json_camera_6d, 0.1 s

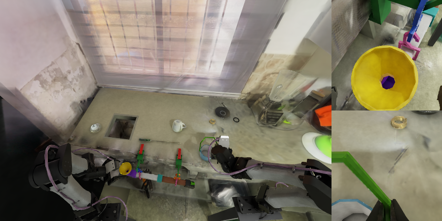R 297 206 836, 5 -29 96, 100 4 -4, 5. L -279 355 866, 72 16 68, 37 74 -57, 89. Camera 875, 0 -64 -77
{"right": {"position": [0.297, 0.206, 0.836], "rotation": [0.027, -0.956, -0.293, 0.998, 0.041, -0.043], "gripper": 0.005}, "left": {"position": [-0.279, 0.355, 0.866], "rotation": [0.592, -0.656, -0.468, 0.367, 0.736, -0.569], "gripper": 0.089}}

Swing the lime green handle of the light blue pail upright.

{"right": {"position": [0.299, 0.207, 0.830], "rotation": [0.033, -0.816, -0.578, 0.995, 0.081, -0.057], "gripper": 0.000}, "left": {"position": [-0.279, 0.354, 0.866], "rotation": [0.592, -0.655, -0.469, 0.366, 0.737, -0.567], "gripper": 0.090}}
